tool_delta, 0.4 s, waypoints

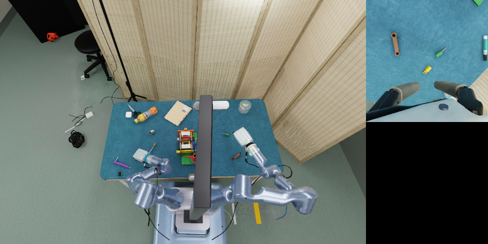R 343 1133 523, 3 94 33, -56 -26 79, 21, tips -6 74 132, -4 119 139, -12 86 85, -30 86 81, -49 91 78. L -297 1342 479, 10 98 19, -90 0 44, 23, tips -8 71 134, -6 119 141, 5 86 85, 23 87 81, 41 93 78. Camera 1403, -1 87 49, 100 1 0

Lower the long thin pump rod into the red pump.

R500500500500500500505i500499500r500500500l500500500 L505500548499501499504t500500500m500500500
